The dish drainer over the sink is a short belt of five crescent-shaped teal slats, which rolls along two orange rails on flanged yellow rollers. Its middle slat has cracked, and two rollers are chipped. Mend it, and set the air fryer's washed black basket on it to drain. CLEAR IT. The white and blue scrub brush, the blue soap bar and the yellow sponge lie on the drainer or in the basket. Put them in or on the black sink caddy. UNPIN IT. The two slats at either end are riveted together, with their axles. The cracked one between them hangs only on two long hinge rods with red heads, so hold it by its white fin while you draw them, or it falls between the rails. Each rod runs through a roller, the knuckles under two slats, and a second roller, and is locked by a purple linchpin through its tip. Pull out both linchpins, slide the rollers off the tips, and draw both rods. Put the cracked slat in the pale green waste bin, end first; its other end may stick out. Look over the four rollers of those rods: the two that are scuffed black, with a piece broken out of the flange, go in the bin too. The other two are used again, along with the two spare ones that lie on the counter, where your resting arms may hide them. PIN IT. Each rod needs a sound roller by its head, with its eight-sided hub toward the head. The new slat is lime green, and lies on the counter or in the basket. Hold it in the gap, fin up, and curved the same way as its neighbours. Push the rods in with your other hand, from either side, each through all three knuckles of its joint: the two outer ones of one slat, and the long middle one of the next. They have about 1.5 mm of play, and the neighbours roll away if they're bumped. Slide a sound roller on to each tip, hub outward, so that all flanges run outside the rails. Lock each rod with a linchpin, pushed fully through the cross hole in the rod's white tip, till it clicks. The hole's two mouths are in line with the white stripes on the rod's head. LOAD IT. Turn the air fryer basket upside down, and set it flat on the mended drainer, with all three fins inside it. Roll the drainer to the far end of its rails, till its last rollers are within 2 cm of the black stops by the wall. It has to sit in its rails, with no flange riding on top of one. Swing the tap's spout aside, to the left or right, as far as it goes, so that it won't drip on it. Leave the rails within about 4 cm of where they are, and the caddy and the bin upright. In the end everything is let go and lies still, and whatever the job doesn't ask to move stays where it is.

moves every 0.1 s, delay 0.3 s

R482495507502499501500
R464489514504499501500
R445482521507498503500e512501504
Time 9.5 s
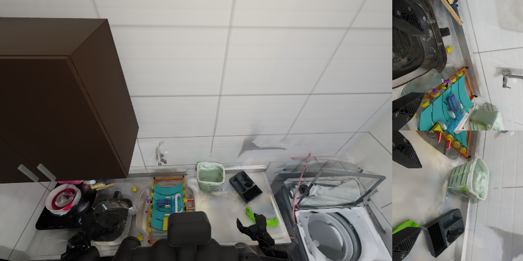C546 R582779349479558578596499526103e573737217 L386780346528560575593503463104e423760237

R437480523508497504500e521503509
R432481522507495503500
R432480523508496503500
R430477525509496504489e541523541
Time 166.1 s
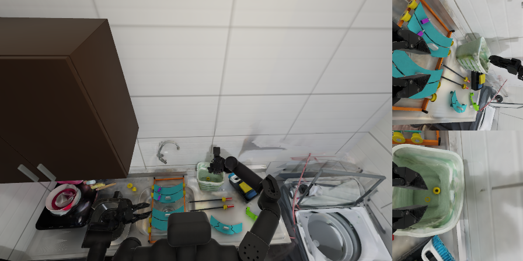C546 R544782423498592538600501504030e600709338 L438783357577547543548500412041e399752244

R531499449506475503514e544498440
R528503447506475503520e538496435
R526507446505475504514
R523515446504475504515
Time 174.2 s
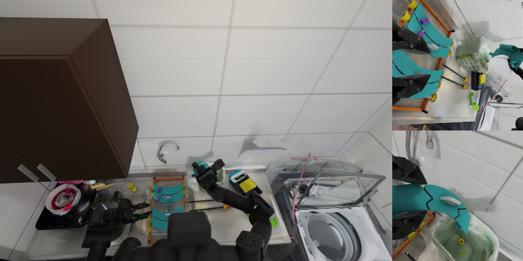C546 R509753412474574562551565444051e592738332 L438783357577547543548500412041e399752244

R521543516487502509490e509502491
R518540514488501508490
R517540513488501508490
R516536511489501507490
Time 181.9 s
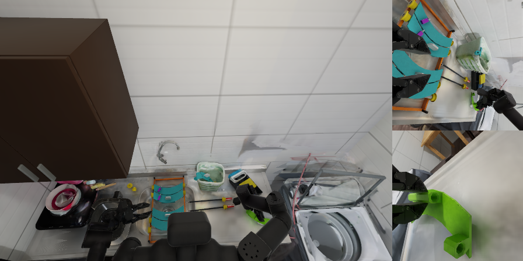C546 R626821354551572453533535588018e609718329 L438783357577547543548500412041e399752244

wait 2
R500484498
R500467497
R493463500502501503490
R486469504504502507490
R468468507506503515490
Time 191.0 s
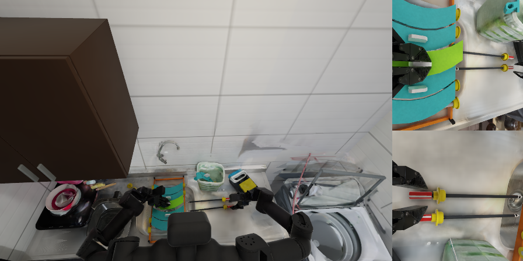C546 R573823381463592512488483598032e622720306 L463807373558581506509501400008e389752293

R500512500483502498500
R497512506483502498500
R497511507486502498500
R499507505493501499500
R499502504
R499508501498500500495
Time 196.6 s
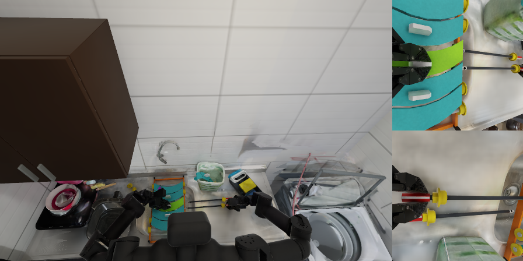C546 R567827381458588521492473596016e623721303 L463818374559581505509500400008e392755292

R472501496
R474500496
R477500496
R479500497
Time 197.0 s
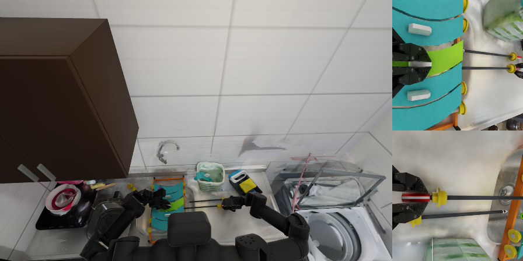C546 R559827381458588521492473596016e622723304 L463817374559581505509500400008e392755292

R479500497
R478500497
R485500497
R493500498
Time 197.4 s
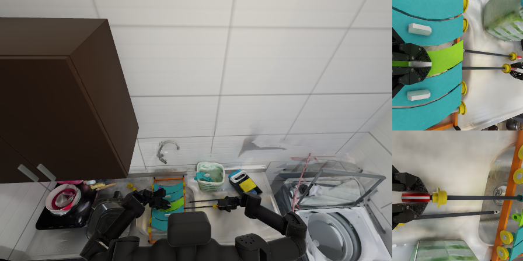C546 R550827380458588521492473596016e620725306 L463818374559581505509500400008e392755292

R498501499
R498501499
R498500499
R498500499
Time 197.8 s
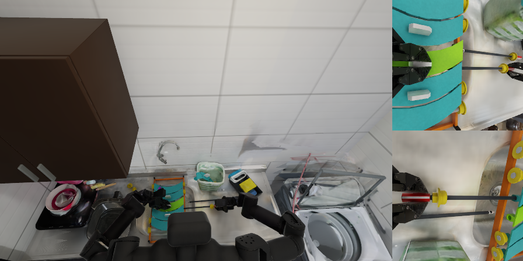C546 R547827380458588521491473596016e620726307 L463818374559581505509500400008e392755292

Re499504497
hold
R499501498
hold
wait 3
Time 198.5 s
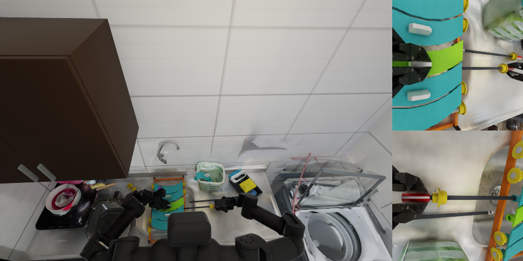C546 R547827379458588521491473596016e619727306 L463818374559581505509500400008e392755292

hold
hold
R492500499
R484500498
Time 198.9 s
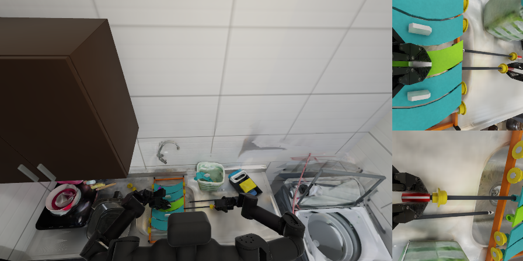C546 R547827379458588521491473596016e619727306 L463818374559581505509500400008e392755292

R481500498
R482500499
R485500499
R487499499
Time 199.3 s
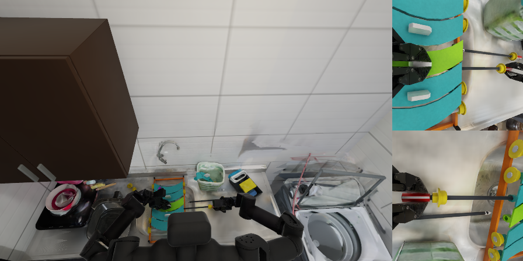C546 R542827379458588521491473596016e618728307 L463818374559581505509500400008e392755292

R489499499
R489500499
R488500500
R488500500
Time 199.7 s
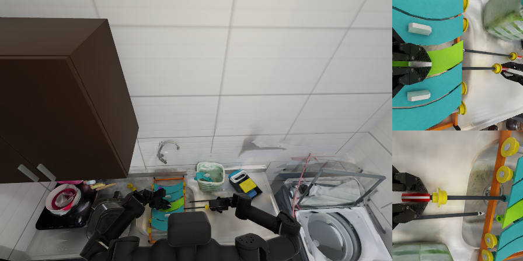C546 R537827378458588521491473596016e616731309 L463818374559581505509500400008e392755292

R489499499
R489499499
R488500499
R488500500
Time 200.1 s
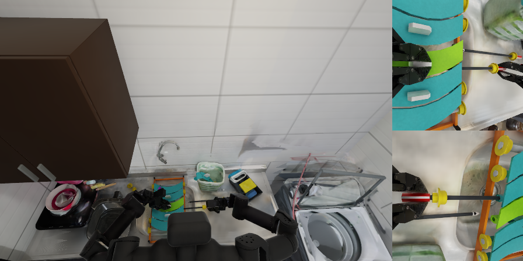C546 R532827378458588521491473596016e615732310 L463818374559581505509500400008e392755292

R488500500
R488499499
R489499499
R489500499e494509500
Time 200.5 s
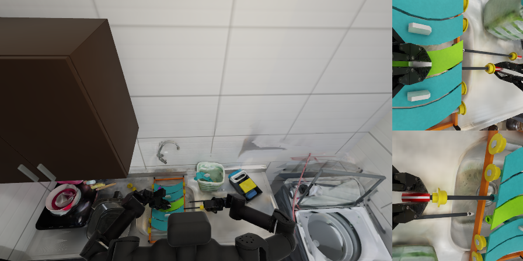C546 R528827378458588521491473596016e613734312 L463818374559581505509500400008e392755292

R488500500e493510501
R488500498
R488500499
R488500499
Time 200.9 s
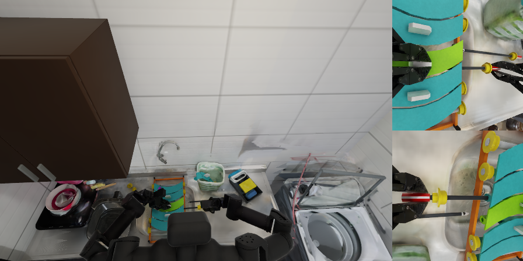C546 R523827377458588521491473596016e611737313 L463818374559581505509500400008e392755292

R488500499
R489499499
R489499499
R488499500
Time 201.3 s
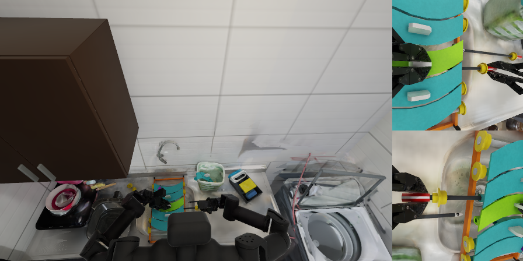C546 R519827377458588521491473596016e608739314 L463818374559581505509500400008e392755292

R488500500
R488500500
R487499499
R487499499
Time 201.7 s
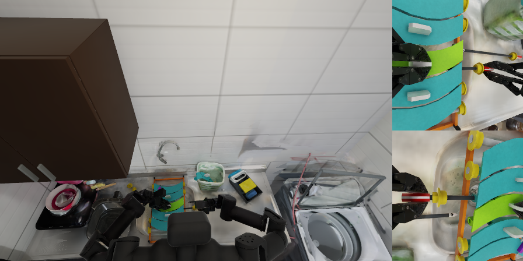C546 R515827376458588521491473596016e606741316 L463818374559581505509500400008e392755292

R487499499
R487499499
R487499499
R488499499
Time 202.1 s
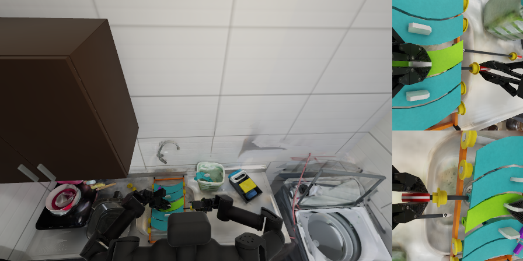C546 R510827376458588521491473596016e603743317 L463818374559581505509500400008e392755292

R488499499
R487499500
R487499500
R487499499
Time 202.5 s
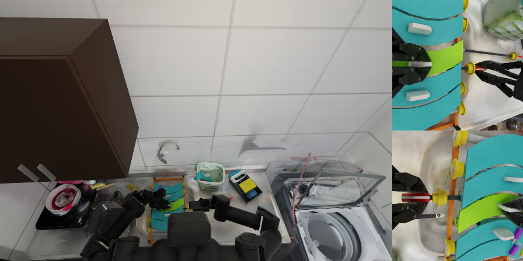C546 R506827376458588521491473596016e600745319 L463818374559581505509500400008e392755292

R488499500
R487499500
R491499500e493506500
R496499501e496505498
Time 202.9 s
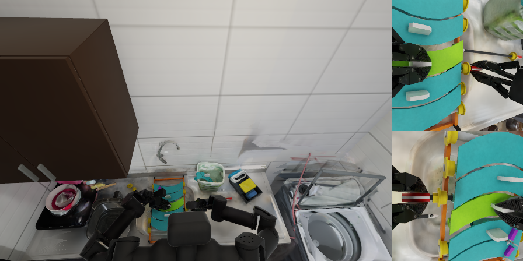C546 R501827375458588521491473596016e597746320 L463818374559581505509500400008e392755292

hold
hold
hold
hold
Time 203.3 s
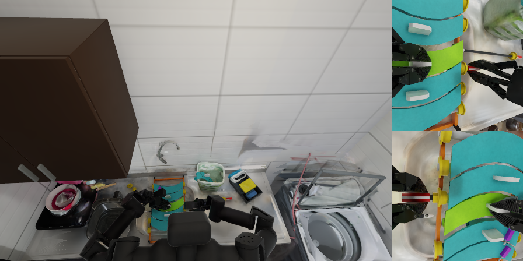C546 R499827375458588521491473596016e595748320 L463818374559581505509500400008e392755292

R499499500500500500518
R499499500500500500518
R500500500500500500516
R502501501500501500507
R502501501
R502501500
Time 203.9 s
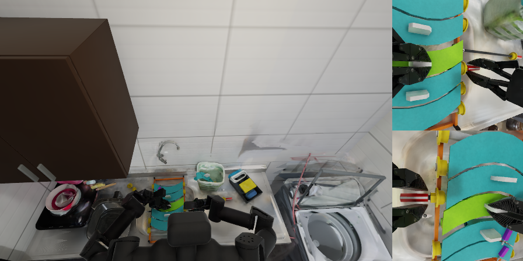C546 R498827375457588521491473596031e595748320 L463818374559581505509500400008e392755292

R502502500
hold
hold
hold
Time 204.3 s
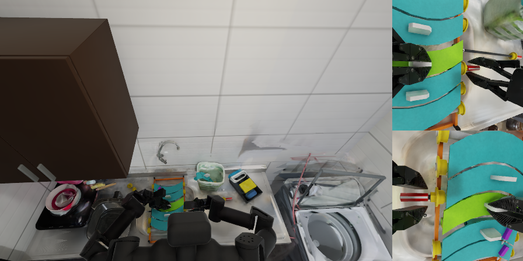C546 R498827375457588521491473596032e596747320 L463818374559581505509500400008e392755292

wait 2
R508488498
R515475495
R518477500
R517486504502499500500
R534492510503500500500 L500500501
R549492515504500500500 L499500503
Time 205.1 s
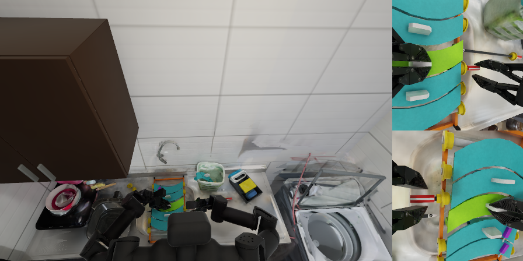C546 R504821374458588521492473596032e601744318 L463818374559581505509500400008e392755292

R563495520505501499500 L499500504
R563497520504500499500 L499500503
R565500520504501499500 L499500503
R566500521504501499500e521480476 L499500503
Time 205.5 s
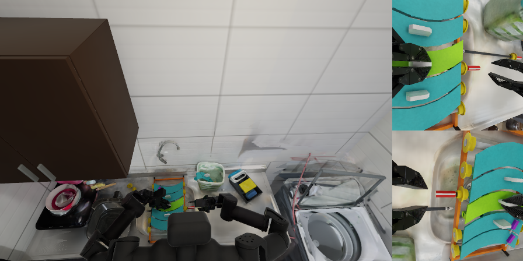C546 R520818379457587525491468594032e611736312 L462817375559581505509500400008e392755293

R566504519504501499500e516485478 L500500502
R565508518504501499500
R563514517504501499500
R561516518504501499500
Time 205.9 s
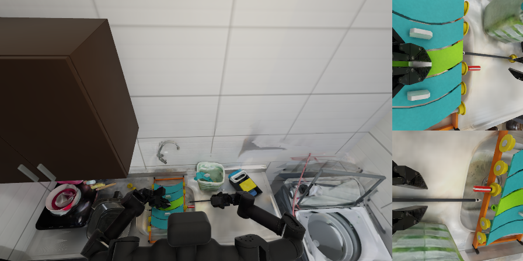C546 R546817387457585530491462592032e620728304 L462817376559581505509500400008e392755293

R549516514503501499500
R538513511502501499500
R518506505
R505502502
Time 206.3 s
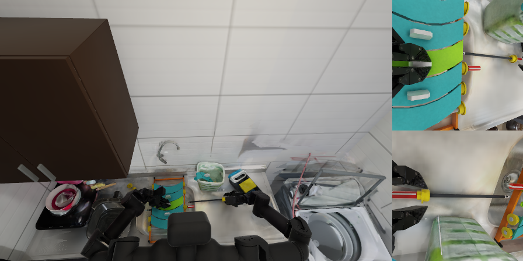C546 R569823393458584535491457590032e622725301 L462817376559581505509500400008e393755294

R497499500
R497499501
R498500501
R497500500
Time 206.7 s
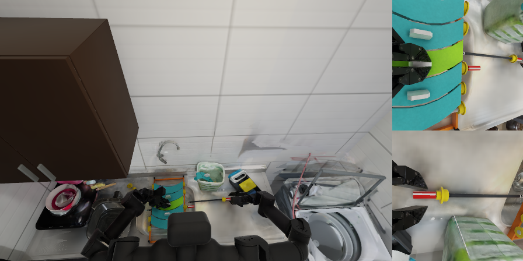C546 R574825394459584536491457590032e622725301 L462817376559581505509500400008e393755294

hold
hold
R496506502503501499500
R493513504505502497500
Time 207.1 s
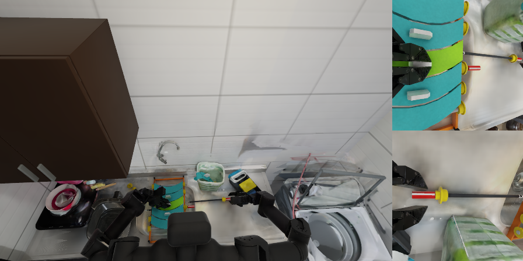C546 R573825394459584536491457590032e621726301 L462817376559581505509500400008e393755294

R490520500502501498495
R490521500500500500495
R497513501500500500468
R500505499500500500470
R501501499500500500480
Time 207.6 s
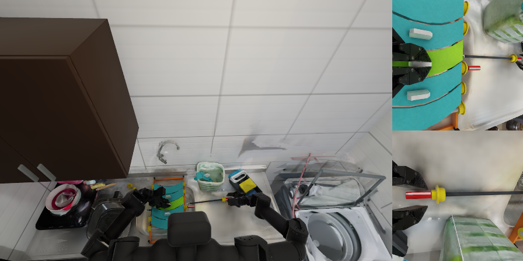C546 R571830396462583541491453588030e620729302 L462817376559581505509500400008e393755294

R501501499500500500483
R501501499500500500483
R501501499500500500483
hold
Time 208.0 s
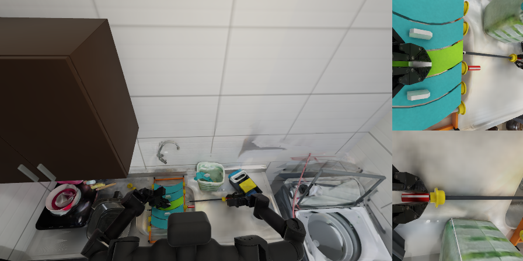C546 R570832396461583541491452588017e619730302 L462817376559581505509500400008e393755294

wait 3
R503490500
R505479500
R503480502
R500486504500500501490
R496494504497500502490
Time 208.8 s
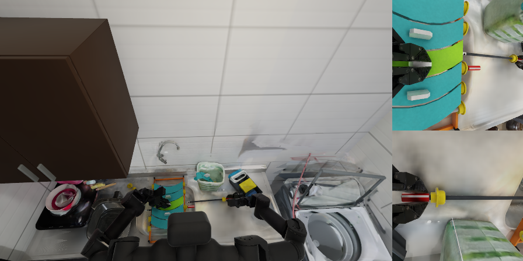C546 R572829395462583540491453588017e620729302 L462817376559581505509500400008e393755294

R494496507497499502490
R489498512494499504490
R485501514491499506490
R490498514496499504490
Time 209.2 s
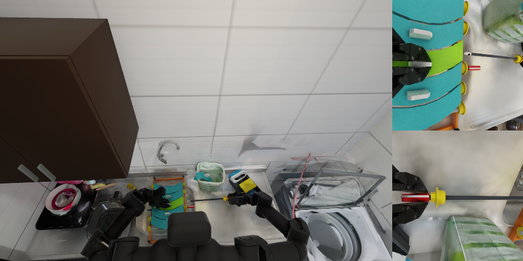C546 R572826395461584538491456589017e621727302 L462817376559581505509500400008e393755294

R496496509
R499497504
R499498503
R499498502
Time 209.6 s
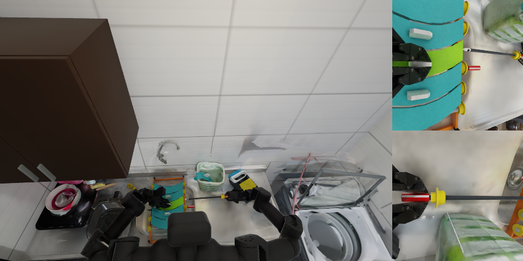C546 R568827399456584530492463592017e617731307 L462817376559581505509500400008e393755294

R498498502
R498498502
R498498501
hold
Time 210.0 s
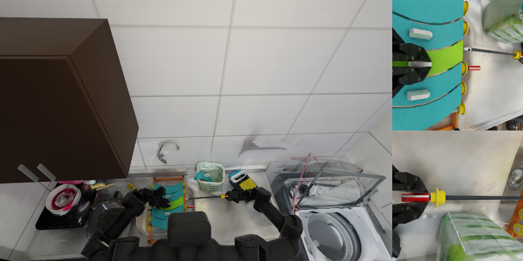C546 R569827399456584530492463592017e617731307 L462817376559581505509500400008e393755294

hold
hold
hold
R499500499499501499490
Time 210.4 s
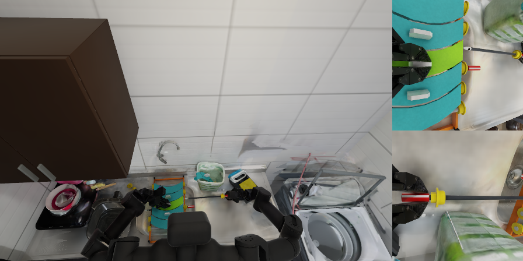C546 R568827399455584530492462592017e617731307 L462817376559581505509500400008e393755294

R497500498499501498490
R496499499
hold
hold
R501501499
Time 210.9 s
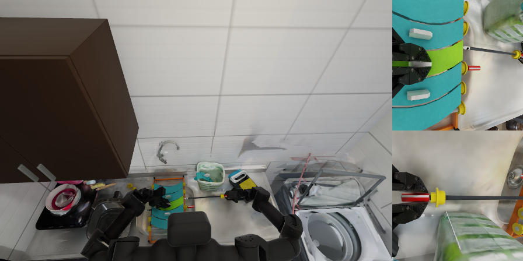C546 R567826399457585530492463593017e617731307 L462817376559581505509500400008e393755294

R501501499
hold
hold
hold
hold
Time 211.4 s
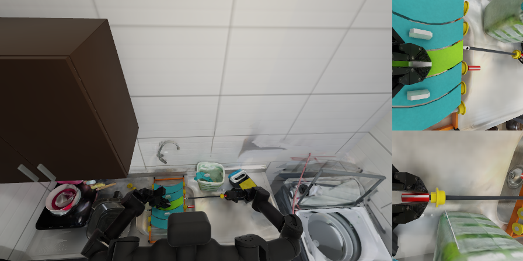C546 R567826399457585530492463593017e617731307 L462817376559581505509500400008e393755294

R499500499
R498500499501499499490
R493501499
R490501498
R484500498
R481500498
R475500497
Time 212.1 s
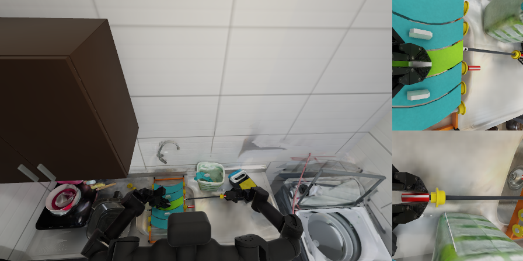C546 R565826399458585531491463592017e617731307 L462817376559581505509500400008e393755294

R472501496
R473501496
R476500496
R479500497
